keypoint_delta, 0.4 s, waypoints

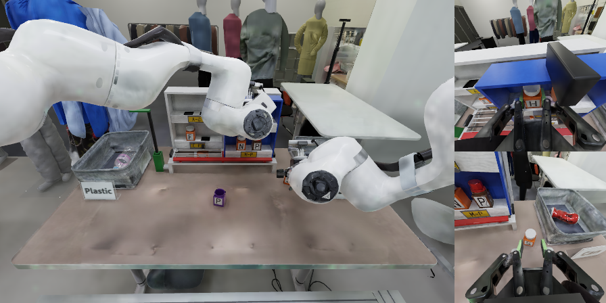R 262 468 573, 20 55 81, 98 -13 -15, 47. L 70 313 731, -3 34 94, 100 0 3, 39. Camera 561, 1 55 83, 100 -2 0

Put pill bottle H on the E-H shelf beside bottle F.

R522447506477544457468538486 L500487498461499499539499501
